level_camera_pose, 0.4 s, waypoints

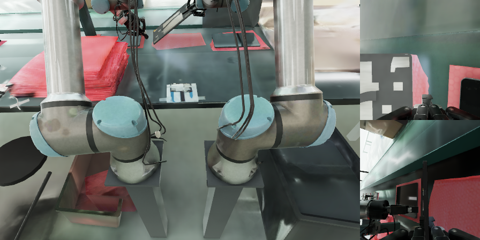R 17 407 1115, -82 55 17, 56 83 5, 7. L -199 522 1109, 61 79 4, -79 61 -5, 0. Camera 565, -2 74 68, 100 2 0
R504602529418555517556583505007 L450631527561579504421561495000

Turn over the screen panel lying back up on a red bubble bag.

R504601529418554517556583505000 L450630527561579504421562495000
